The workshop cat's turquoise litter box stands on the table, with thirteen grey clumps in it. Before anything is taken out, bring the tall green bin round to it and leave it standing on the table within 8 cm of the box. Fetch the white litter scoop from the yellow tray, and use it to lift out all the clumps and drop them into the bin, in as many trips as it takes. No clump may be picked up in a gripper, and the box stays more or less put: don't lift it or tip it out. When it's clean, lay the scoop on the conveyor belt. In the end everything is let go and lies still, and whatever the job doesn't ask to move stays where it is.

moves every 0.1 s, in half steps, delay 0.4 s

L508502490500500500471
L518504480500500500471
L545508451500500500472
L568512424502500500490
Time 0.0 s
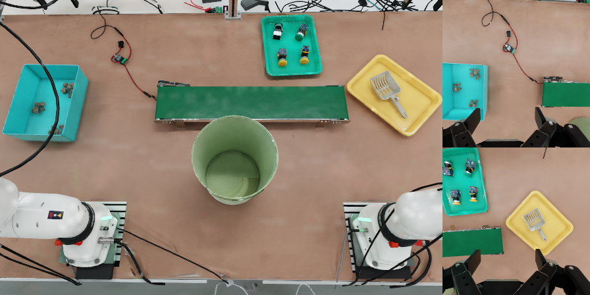C571 R640658412499600496600501493089e639593296 L379650408502600496600498504089e376592292

L597514390
L613516363
L622518345506500500500
L622520337506500500500
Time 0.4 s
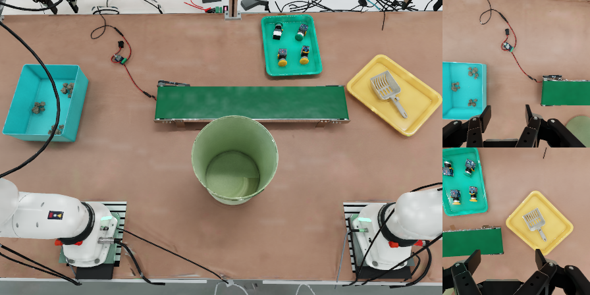C571 R640658412499600496600501493089e639593296 L381651406502600495600498503060e377591290

L620524337506500500500
L620526341506498498500
L618528345506498498500
L618528349506498498500
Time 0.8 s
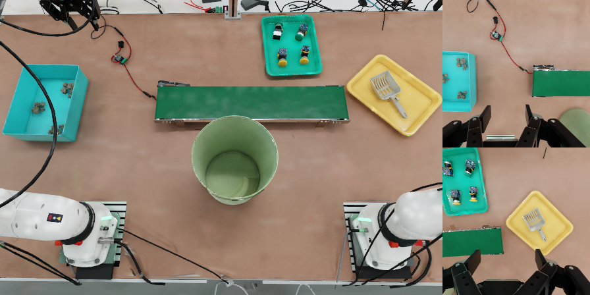C571 R640658412499600496600501493089e639593296 L399654390501600495600499502060e378588276

L616528351506498496500
L618528355506498496500
L615526357506496496500
L615526357506496498500
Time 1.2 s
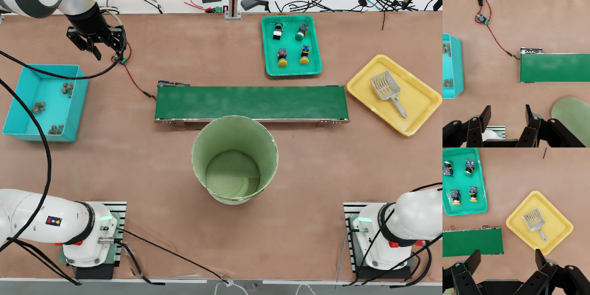C571 R640658412499600496600501493089e639593296 L421658365499600496600501500060e378587257

L615524359506498498500
L615524359506498496500
L615522361506498496500
L615522363504498496500
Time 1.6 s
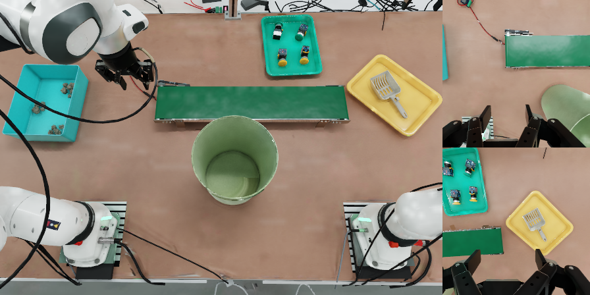C571 R640658412499600496600501493089e639593296 L437662347499600496600501500060e377588246

L603520376504498496500
L595518390
L568512422502496496500
L547506445
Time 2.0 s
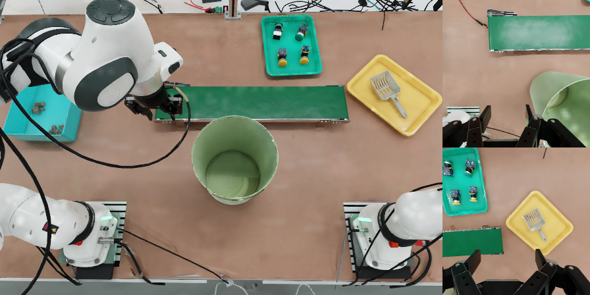C571 R640658412499600496600501493089e639593296 L459667323498600498600502499060e376590239

L527500473
L516496488500496496500
L512494494500496496500
L510492496
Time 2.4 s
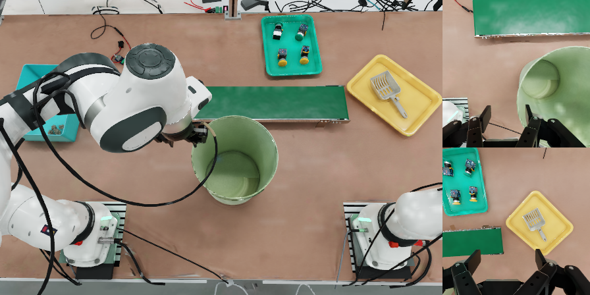C571 R640658412499600496600501493089e639593296 L470670309498600500600502498060e376590237

L510492496
L510492496
L508494496
L506494496
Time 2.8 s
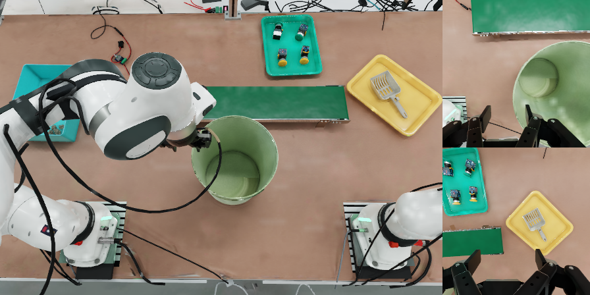C571 R640658412499600496600501493089e639593296 L471670307498600500600502499060e377591236

L504496496
hold
hold
hold
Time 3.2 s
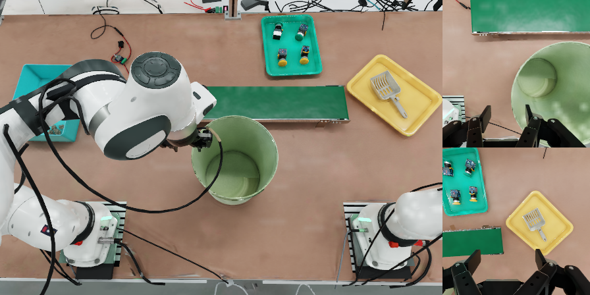C571 R640658412499600496600501493089e639593296 L472670307499600500600501500060e377591236

hold
hold
hold
hold
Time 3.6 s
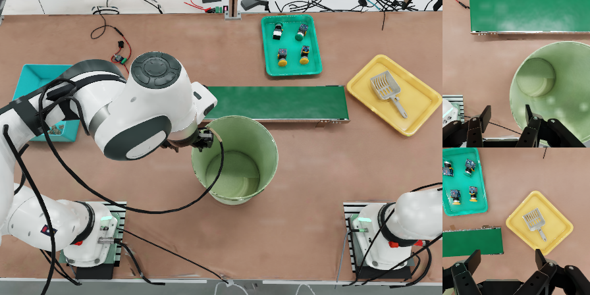C571 R640658412499600496600501493089e639593296 L473669306500600500600500500060e377591236

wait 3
L498508502
L498518502
L498542502
L500568504
L500592504
L500608504
L500600504
L502588504
L504560504
L506540504
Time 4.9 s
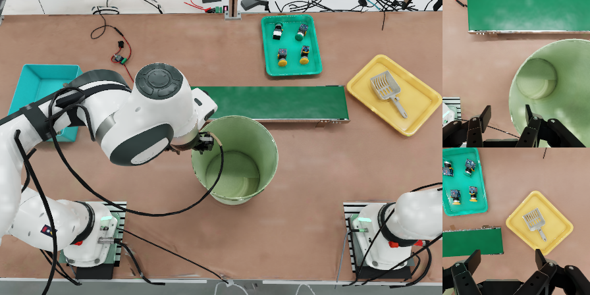C571 R640658412499600496600501493089e639593296 L473677307500600501600500500060e377591236

L506524502
L506516502
L506514502498500500460
L506514502498500500460
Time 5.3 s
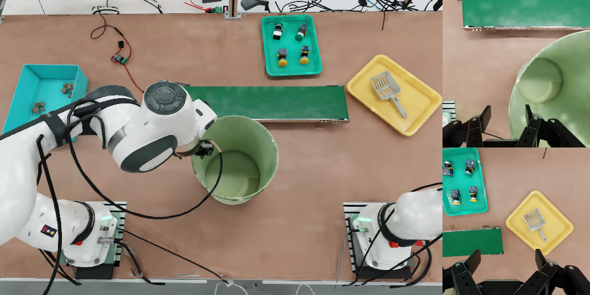C571 R640658412499600496600501493089e639593296 L472688307500600501600500501060e378590237

L506514502498500500460
L504514500496502500460
L502510502496500500476
L502506502498500500481
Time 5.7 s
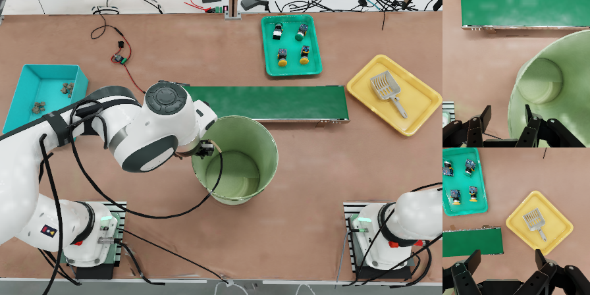C571 R640658412499600496600501493089e639593296 L473689307500600501600500501041e379590238

hold
hold
hold
L496502500
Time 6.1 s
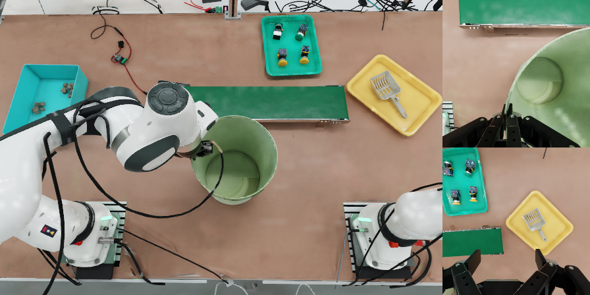C571 R640658412499600496600501493089e639593296 L473690307500600500600500501004e379590239

L496502500
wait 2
L496492500
L496480500
L496448500
L496418500
L498388500
L498368504
L500376506506502498496
L500390508508504496496
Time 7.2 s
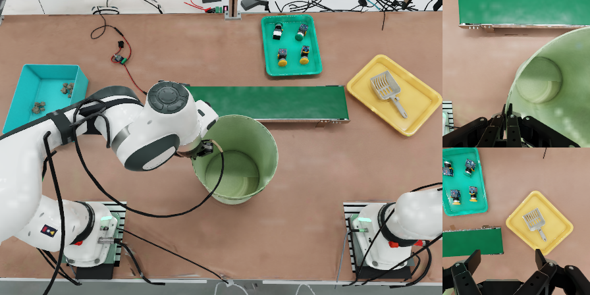C571 R640658412499600496600501493089e639593296 L473689307500600499600500501004e379590239

L498418508510504496496
L494440508510504498496
L492454508510504498496
L492458508510504498496
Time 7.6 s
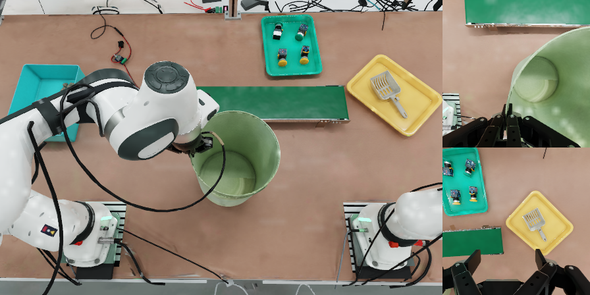C571 R640658412499600496600501493089e639593296 L474677306499600495600501502004e379590239

L492458510510504498496
L492458510510504498496
L492462508510502498496
L494470504508502498496
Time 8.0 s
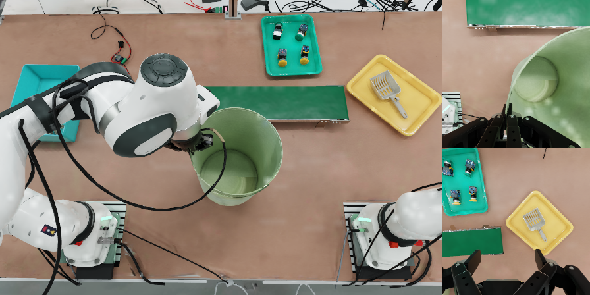C571 R640658412499600496600501493089e639593296 L474674306499600495600501502004e378590239

L496484500
L500498498
L502506498
L502510498
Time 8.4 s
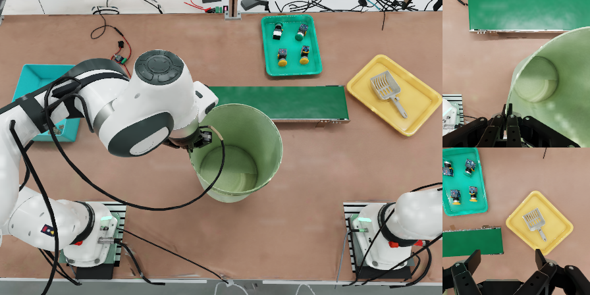C571 R640658412499600496600501493089e639593296 L473670307500600499600500501004e378590237

L502512500
L502510500
L504508500
L506506502
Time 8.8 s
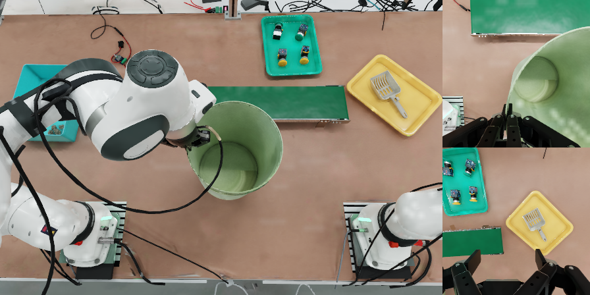C571 R640658412499600496600501493089e639593296 L473668307500600501600500500004e376591235

L506504502
L506502502
L506500502
L506498502
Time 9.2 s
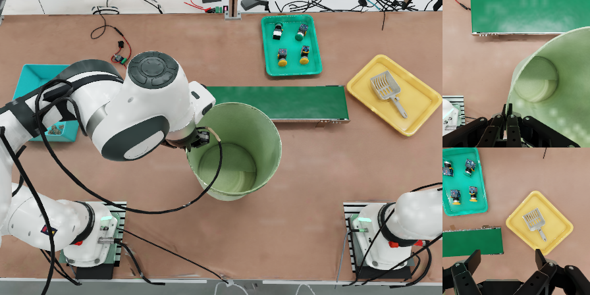C571 R640658412499600496600501493089e639593296 L472669307500600500600500500004e376591235

L504498502
L502498502
hold
hold
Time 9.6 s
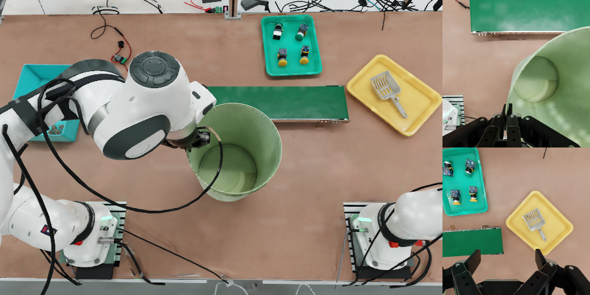C571 R640658412499600496600501493089e639593296 L473670307500600500600500500004e377591236

hold
L488494504
L474490509500498500496
L431480522500494500496
L391470533500492502496
L345464542500490502496
L313460546502488500496
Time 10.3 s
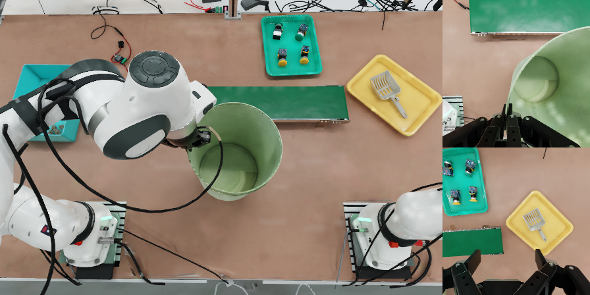C571 R640658412499600496600501493089e639593296 L473669307500600500600500500004e376591236

L297466545504486500496
L291476545504484500496
L293488543504484500496
L297498543502484500496
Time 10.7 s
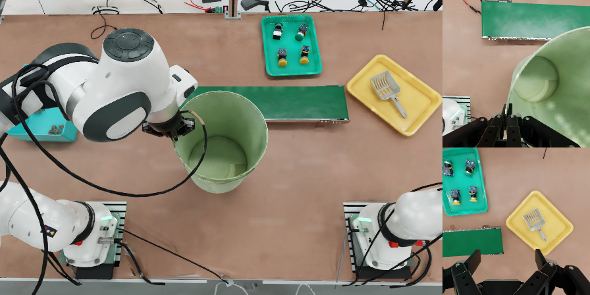C571 R640658412499600496600501493089e639593296 L460666315500600498600500505004e373591234

L301504543502484500496
L303506543502486500496
R506514496498498500466 L307506543500486498496
R512528494498494500466 L311504541500486498496
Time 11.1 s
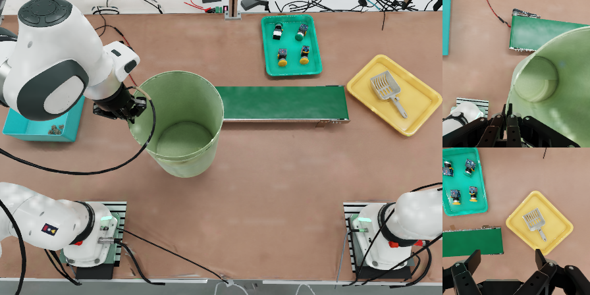C571 R640658412499600496600501493089e639593296 L431661325500600499599500513004e367595226

R528568485494488500468 L315502544500486498496
R547604477492480500485 L317500546502486500496
R565644466490474500500 L327512550502486500496
R577668458488468498500 L337524554500488500496
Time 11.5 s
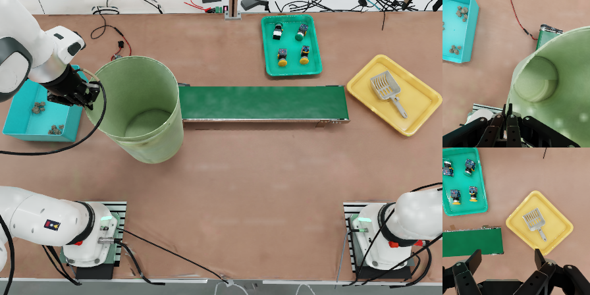C571 R640658412499600496600501494079e639593296 L401662335499600499598501521004e366598222

R583680452488466498500 L363558551498490500496
R585682450486464496500 L385586547496492500496
R583680450486464494500 L421608536496494500496
R581678452486464494500 L449620523
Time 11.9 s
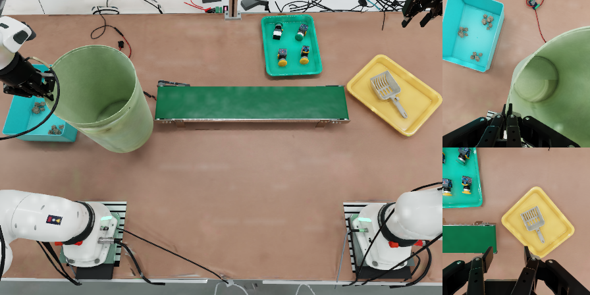C571 R646673409499600492600501502055e640594297 L372663343500600501596500529004e367597223

R581678454488464494500 L478606505
R581676454488462494500 L494584496
R577664458488464494500 L500554490
R571650460488468494500 L502534490
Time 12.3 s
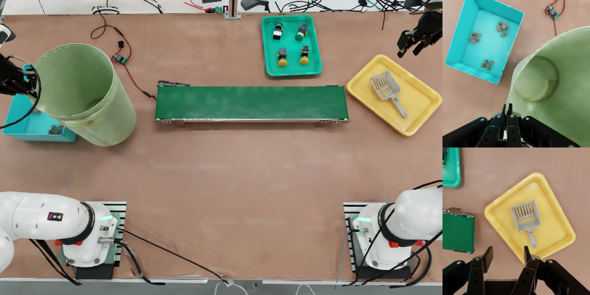C571 R660704402502599483598501521055e643596302 L352677351500600500594500535004e368592232

R555610471492474496500 L500518490
R540578481494480496500 L500518486
R524538491498486496500 L502516486
R516510496500490498500 L502514486
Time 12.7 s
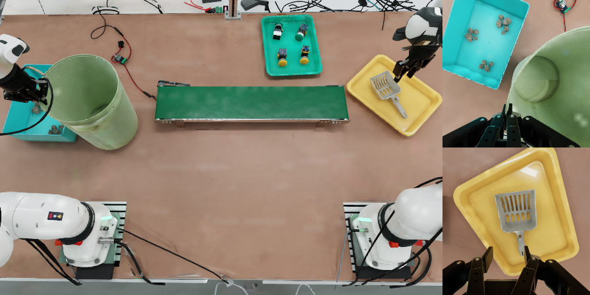C571 R669727396507597479594501535055e645600308 L351688352500600499594501535004e368590237

R510496498502494498500 L502514484
R510492498 L504514484
R508492496 L504514484
R508492496 L504512484
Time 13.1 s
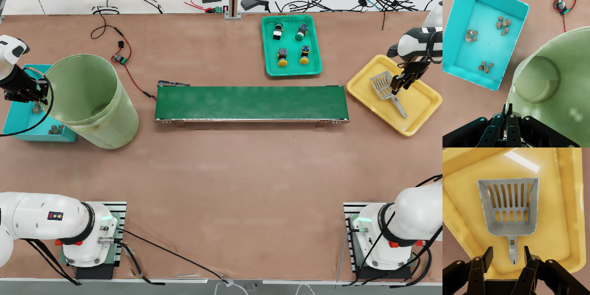C571 R674741393510596476590501543055e648605315 L351688352500600500594500535004e368590237

R508492494 L506508486
R506494494 L508504488
R502496494 L510502490
R498498494 L508504490
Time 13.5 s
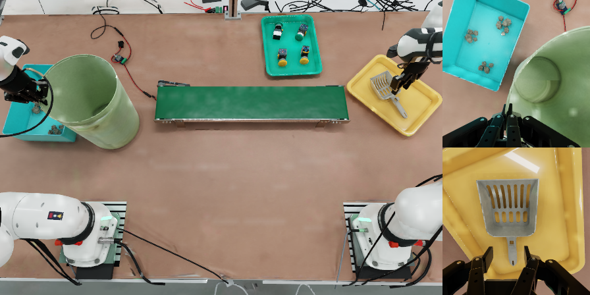C571 R675741393511597476590501543055e648605315 L350689352500600500594500535004e369590237

R496498496 L508504492
R496500498 L506504494
L504502498
hold
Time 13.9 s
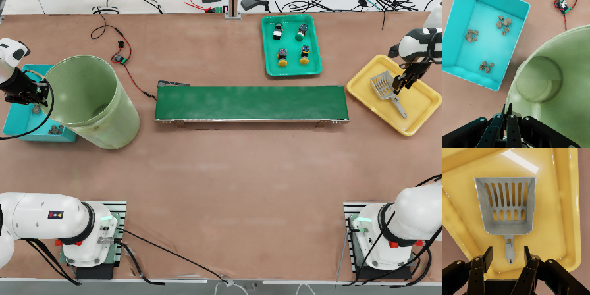C571 R676740393511597477590500544055e648605314 L351690351499600500594501535004e369591236

hold
hold
hold
hold
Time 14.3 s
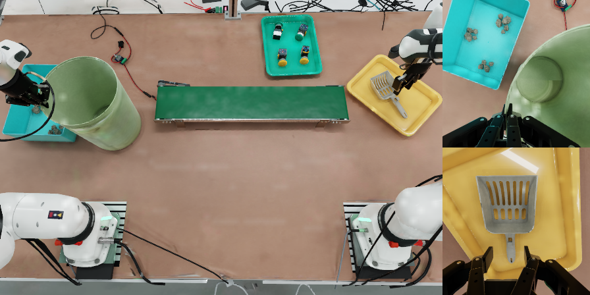C571 R676740392511597477590500545055e648604313 L351690350499600500594501534004e370591235

hold
hold
hold
R502508500 L500498502500500500540
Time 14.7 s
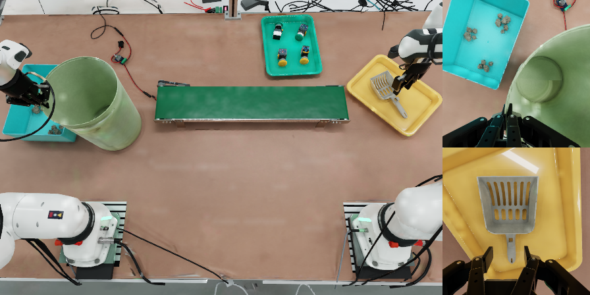C571 R675740392511597477589500545055e648604313 L351690350500600500594500534004e370591235

R502516498 L500498502500500500540
R506536492 L500488502500500500540
R508554486 L498476504500500500527
R510574482 L498448506502500500513
R512586480 L500420508
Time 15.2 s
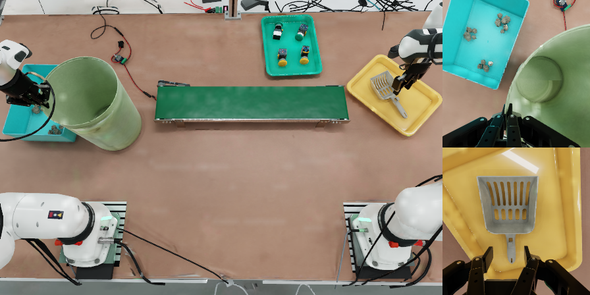C571 R676740392511597477589500545055e648604313 L352690350500600500594500534011e370591235

R510578484 L524402515504510500500
R510568488 L550396519504518500500
R508546494 L597418526504536500500
R508528498 L635440533504548500500
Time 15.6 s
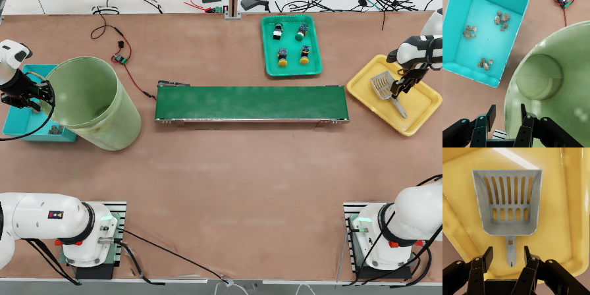C571 R676745390511597478589500545055e649605315 L352689349500600498594501534045e370591235

R508516500 L665464540502560500500
R508510502 L679478542502564500500
R508508502 L681484546502568500500
R508508500 L681488554502568500500
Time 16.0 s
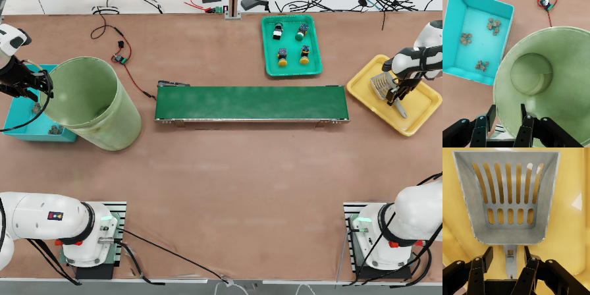C571 R677754388511597477589501546055e650609318 L361677351500600499597500523045e370592234

R508510500 L683490564510568498515
R508510500 L686492571516568494515
R506510500498502498460 L688494573524568489515
R504508502498502498460 L690492569530570483500
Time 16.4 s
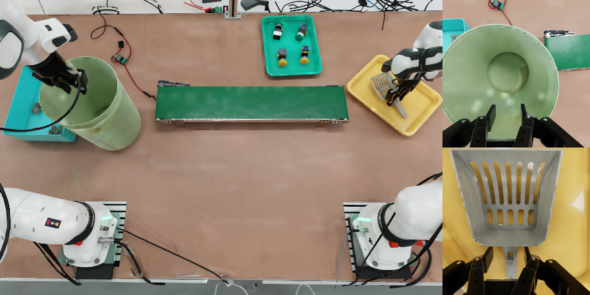C571 R677755388511597477589501546055e650609319 L389673354500600500599500488045e368591237

R502504504498500498460 L690490567535568477500
R500502506500500498464 L691488563535568473500
R500500506500500498476 L693488561533568469500
R498500506500500498476 L695488561531568467500
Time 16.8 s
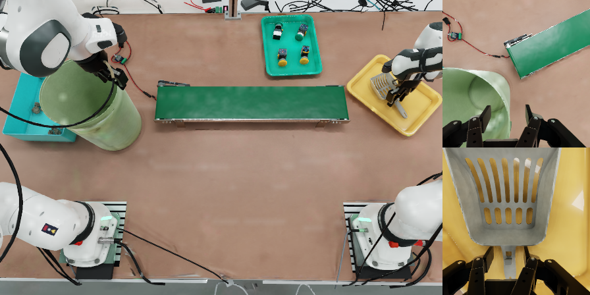C571 R678756387511597477589501545045e650609319 L418673361505600507588499453060e369588246

R498500504500500500476 L697490563527568465500
L696492567525568463500
R500490500 L682494568521562464500
R500480498 L668494570519556468500
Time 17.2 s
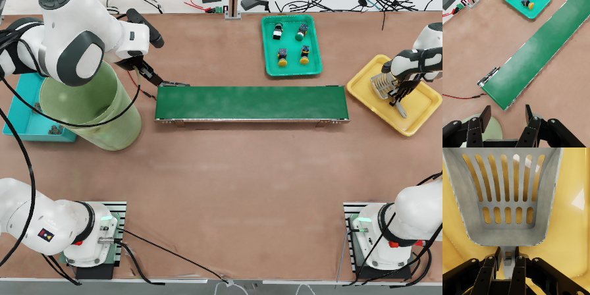C571 R678756388512597477589500545025e650610320 L447673366524595518565498424060e371587253

R498452496 L629494563515540476500
R494424494 L597492556510528482500
R472390491498508502490 L557490545508514490500
R448364487498514502490 L529488535506506494500
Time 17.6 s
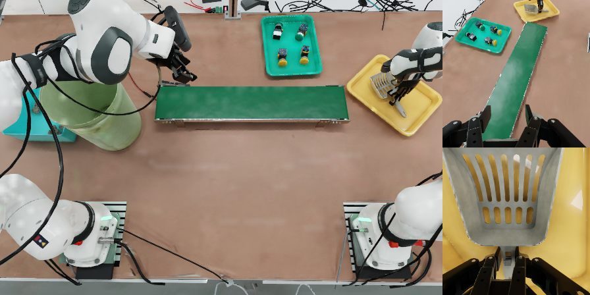C571 R678756389512597477589500545025e650610320 L475672370549586515533497406060e377586265

R404350484500526502490 L511488524
R368350479500536504490 L504488518
R341356476502544506490 L502490516
R331364470500548508490 L502490516
